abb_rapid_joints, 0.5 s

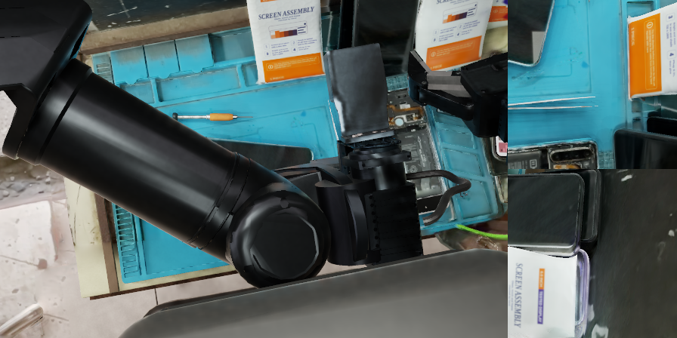R joints 23 -9 -11 -160 -23 83 -5, 354 -236 139, 79 10 -60, 12 -99 -1, 107. L joints -80 4 -116 -122 146 -34 82, 249 -97 73, 29 -1 -96, -4 -100 0, 24. Camera 154 15 761, 16 -3 -99, -18 -98 0
T_ROB_R: MoveAbsJ [22.9,-9.5,-10.6,-159.9,-23.5,82.7,-5.3], vmax, fine, tool0;
T_ROB_R: g_MoveTo 106.6;
T_ROB_L: MoveAbsJ [-79.9,3.9,-116.3,-122.1,145.8,-34.4,81.6], vmax, fine, tool0;
T_ROB_L: g_MoveTo 24.2;

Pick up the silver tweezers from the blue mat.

T_ROB_L: MoveAbsJ [-76.1,0.6,-117.0,-115.8,144.0,-34.6,81.6], vmax, fine, tool0;
T_ROB_L: g_MoveTo 23.0;
